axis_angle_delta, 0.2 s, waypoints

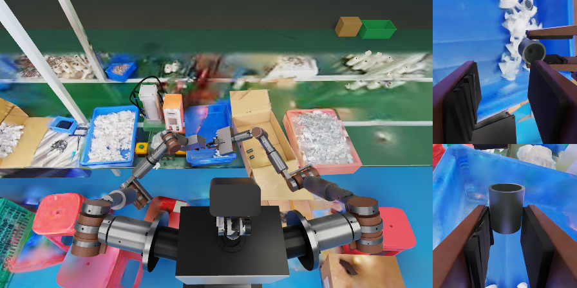R 548 64 133, 7 83 -55, 96 9 26, 19. L 522 121 160, 29 -49 -82, -7 -87 49, 31. Camera -189 49 1273, 55 -1 -84, -1 -100 1

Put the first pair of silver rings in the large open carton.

right position: 0.7 -5.5 1.9; rotation: -0.99 0.11 -0.06 8.7; gripper: 1.3
left position: -0.7 5.4 -1.2; rotation: 0.75 0.61 0.25 8.2; gripper: 3.0
